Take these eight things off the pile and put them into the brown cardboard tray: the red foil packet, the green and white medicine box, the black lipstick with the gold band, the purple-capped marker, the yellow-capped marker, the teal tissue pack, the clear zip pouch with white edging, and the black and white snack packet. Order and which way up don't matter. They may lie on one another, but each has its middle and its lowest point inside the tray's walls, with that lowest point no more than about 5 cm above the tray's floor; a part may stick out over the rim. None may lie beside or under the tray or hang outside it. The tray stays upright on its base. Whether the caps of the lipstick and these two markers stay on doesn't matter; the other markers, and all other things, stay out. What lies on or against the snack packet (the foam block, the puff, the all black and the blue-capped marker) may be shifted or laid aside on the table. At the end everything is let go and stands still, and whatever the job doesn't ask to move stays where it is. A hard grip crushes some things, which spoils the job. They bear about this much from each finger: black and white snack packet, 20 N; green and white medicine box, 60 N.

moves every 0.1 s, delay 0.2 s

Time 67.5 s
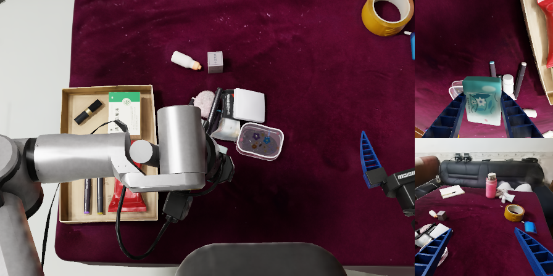C577 R583726308474525593596500527102e572713183 L501756296513599510408508539048e426684277

L473512499495493499490e478506487
L444524497491486499490e459511472
L420533490488482500490e446511458
L404536482487479501490e443505448
L398533473487479503490e446497444
L402526467489481505490e455490447
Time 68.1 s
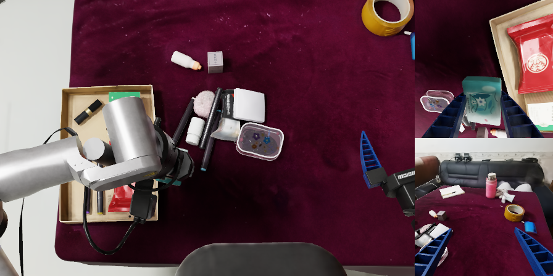C577 R583726308474525593596500527102e572713183 L482764295513599501404513525048e413686269

L420517469492486505490e467487457
L449509478496492504490e481489472
L479504491499496502490e492495488
L496501498
hold
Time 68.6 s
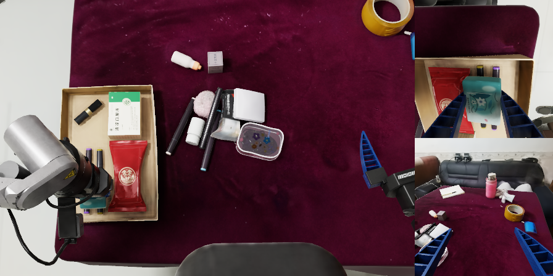C577 R583726308474525593596500527102e572713183 L439775284507599488400507496048e392682247

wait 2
L499502500
L499504500
L500505500
L501505500
L501506499e501497504
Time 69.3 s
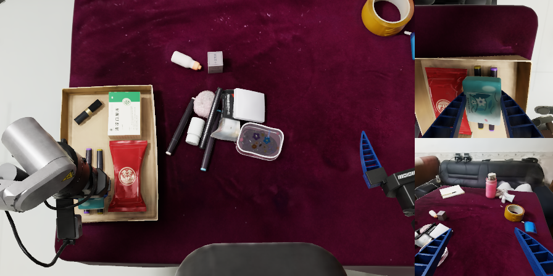C577 R583726308474525593596500527102e572713183 L438776284507599489400507495048e392682247

L500506498e501496505
L498505499
L498505500
L499504501
L501503500
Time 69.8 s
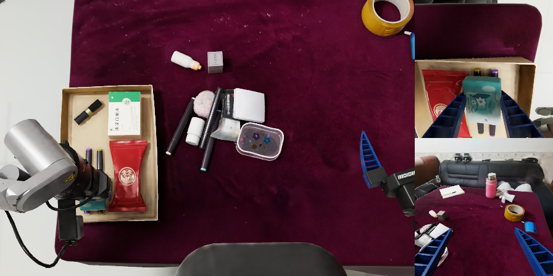C577 R583726308474525593596500527102e572713183 L438778283507599489400507495048e392682248

L501502499
hold
hold
L501500499499500500530
L501499500499500500530
L501483500500500500525
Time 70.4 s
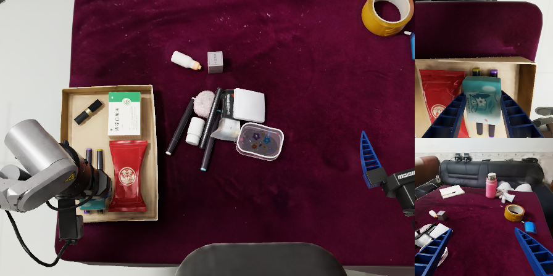C577 R583726308474525593596500527102e572713183 L438779283507599489400507495049e392682248

L502468501500500500506
L509461507500494499500
L518463510500488499500
L526468513499485498500e504485516
L530472514499483498500e507487519
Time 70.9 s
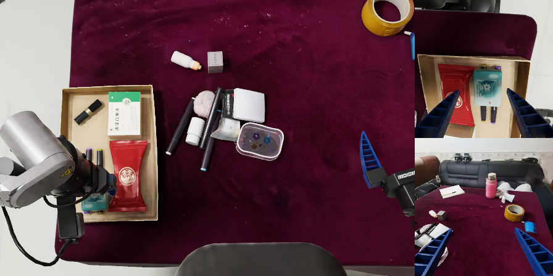C577 R583726308474525593596500527102e572713183 L442768283509599487401507488076e391677249

L527477513499484499500
L526480510499487498500
L515488506500493499500
L505495503e501494504
Le500495502
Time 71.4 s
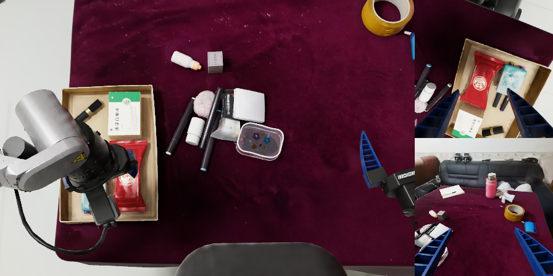C577 R583726308474525593596500527102e572713183 L454756288515598488408509462076e394674256

hold
hold
L503500503500498499500e501501501
L512504509499494498500e506505507
L527509518499489496500e515512516
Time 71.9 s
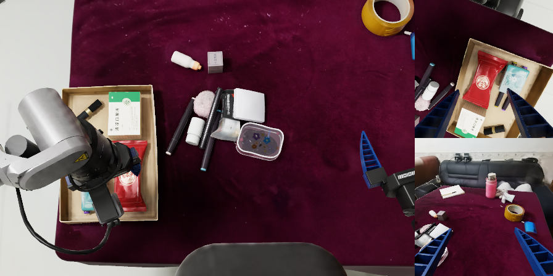C577 R583726308474525593596500527102e572713183 L455756289515598488408510461076e396673258

L541514524498485495500e524517524
L551517528496482495500e533519529
L560519530495480495500e541519533
L567520530495478496500e549517533
L571520528495478497500e555514532
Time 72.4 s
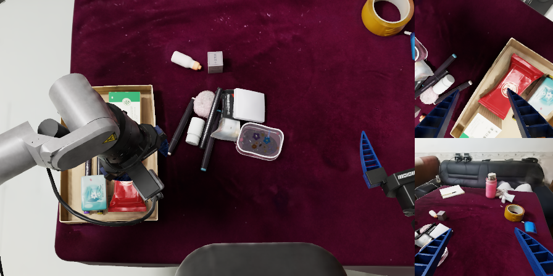C577 R583726308474525593596500527102e572713183 L473762299525596489423513438076e407680266

L572519525496479499500e560511529
L570517521497480500500e563507524
L567515517498482501500e562503518
L560512514499484502500e560500512
L553508511501486502500e553498507
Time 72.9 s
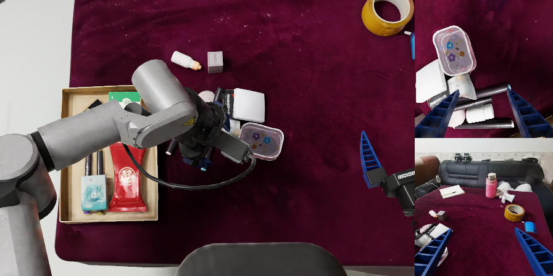C577 R583726308474525593596500527102e572713183 L509772310532595493454508411076e435686279

L543506509502488501500e544497503
L531504506502492501500e533497501
L517502504501496501500e520498500
L508500502e509499500
L502500501
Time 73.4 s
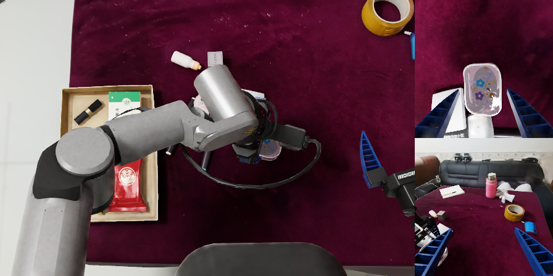C577 R583726308474525593596500527102e572713183 L530775313531595500474508404076e457686281

hold
hold
hold
L501503500500500499513
L501507500500500499513
L499509499499500499507
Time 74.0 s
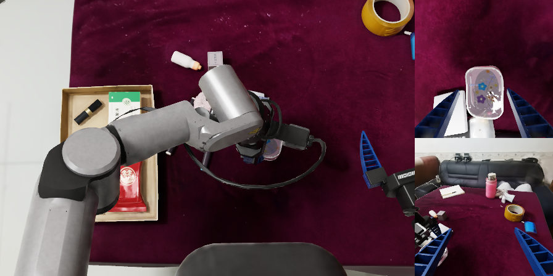C577 R583726308474525593596500527102e572713183 L532775314531595501475509404078e459686281

L500508499
L500507500500500499500
L501506499500500498500
L500506499
L499506500
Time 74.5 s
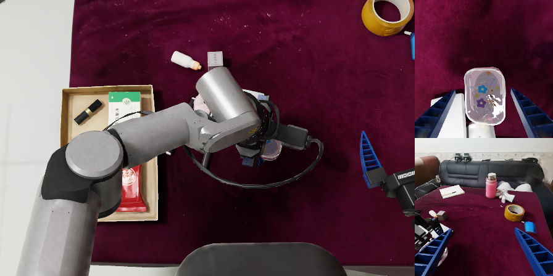C577 R583726308474525593596500527102e572713183 L532779314533595500475509404088e459687280

L500506500499500499500
L500505499
L500505499
L501505499500500498500
L501505499
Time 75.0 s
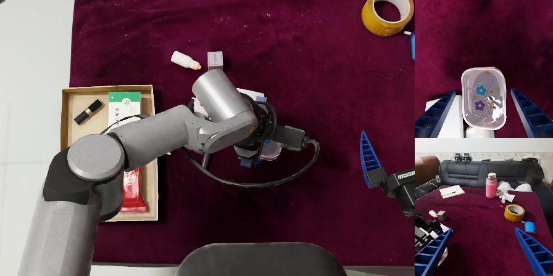C577 R583726308474525593596500527102e572713183 L532781314533594500475509404088e460689279

L500505500
L500505501
L501505499499500498500
L501503499
hold
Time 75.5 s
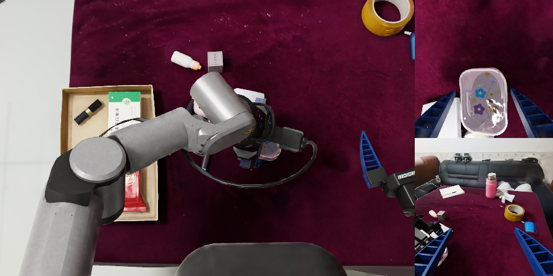C577 R583726308474525593596500527102e572713183 L532784314535594500475509404088e460691278

hold
hold
hold
L500500500500500500460
L500500500500500500460
L500500500500500500460
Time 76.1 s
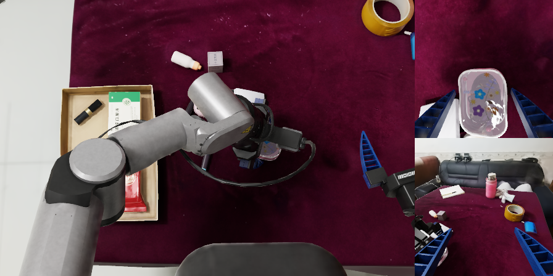C577 R583726308474525593596500527102e572713183 L532784314536593499475509404081e460691278

L500500500500500500460
L500500500500500500460
L500500500500500500460
L499485499
L498469499
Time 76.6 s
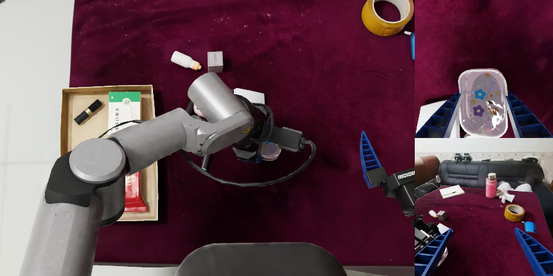C577 R583726308474525593596500527102e572713183 L532784314536593499475509404063e459691278

L483458498501495501490
L470455494501489501490
L458460490501487501490
L454465487501486500490
L457471487501487500490
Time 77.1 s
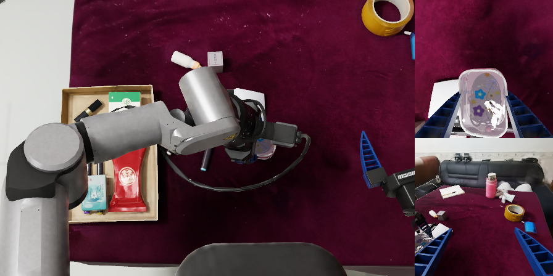C577 R583726308474525593596500527102e572713183 L525768311536593502487508401063e445682282

L462474488501489501490
L479485493500494501490
L492495499
hold
hold
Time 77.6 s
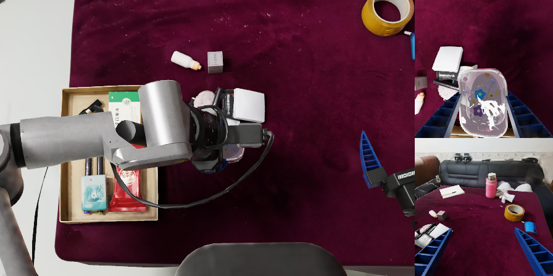C577 R583726308474525593596500527102e572713183 L509756306534593509505508400063e425674280

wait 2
L494501500500500499490e493501496
L478506497499499497490e477507487
L457514492498498495490e458512472
L436521486497497495490e445512457
L421523479498497497490e441507445
L413522471e444498438
